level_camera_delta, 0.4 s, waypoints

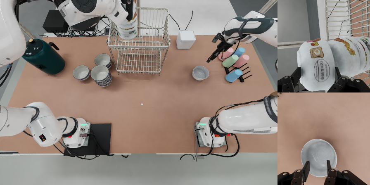R 578 756 575, -25 96 -15, 61 28 74, 39. L -94 347 634, 15 51 85, -10 86 -50, 73. Camera 936, -1 93 36, 100 2 0

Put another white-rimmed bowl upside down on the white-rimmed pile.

R528542512499497488501 L498512504507500498460
